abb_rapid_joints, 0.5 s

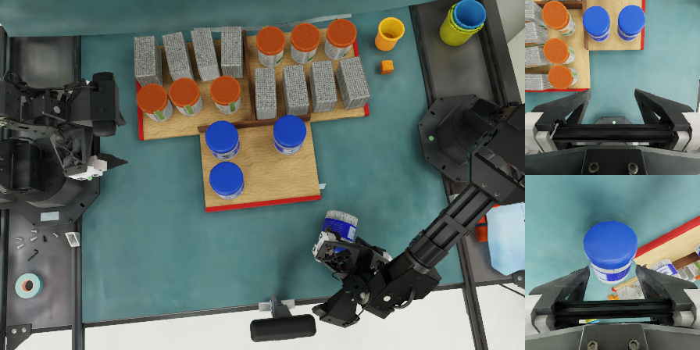R joints 45 26 6 -25 84 -9, -193 -152 68, 57 3 -82, 38 88 29, 66. L joints 1 -43 38 -1 72 0, 0 247 246, -1 -40 -92, -100 0 1, 66. Camera -236 12 930, 21 -1 -98, -10 -99 -1
T_ROB_R: MoveAbsJ [45.2,25.6,6.0,-24.7,84.0,-8.6], vmax, fine, tool0;
T_ROB_R: g_MoveTo 66.3;
T_ROB_L: MoveAbsJ [0.6,-43.2,38.0,-0.5,71.6,0.4], vmax, fine, tool0;
T_ROB_L: g_MoveTo 65.7;

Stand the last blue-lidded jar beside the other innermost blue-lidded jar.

T_ROB_R: MoveAbsJ [44.6,26.8,6.8,-25.1,82.9,-8.6], vmax, fine, tool0;
T_ROB_L: g_MoveTo 66.8;
